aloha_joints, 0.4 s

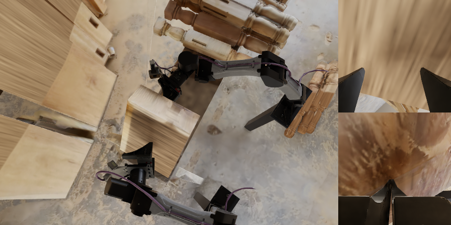R joints 29 132 102 24 -56 89, 427 109 244, 8 100 -5, -6 -5 -100, 0. L joints 19 95 83 -55 50 -31, 363 283 235, 49 -65 -58, 38 -44 81, 87. Camera 271 290 1239, 12 -17 -98, -80 -60 0
[0.329, 1.659, 1.454, -0.953, 0.880, -0.549, 0.99, 0.504, 2.298, 1.781, 0.422, -0.986, 1.545, 0.00]

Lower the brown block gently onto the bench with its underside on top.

[0.333, 1.629, 1.489, -1.019, 0.808, -0.486, 1.00, 0.492, 2.234, 1.676, 0.495, -1.045, 1.539, 0.00]
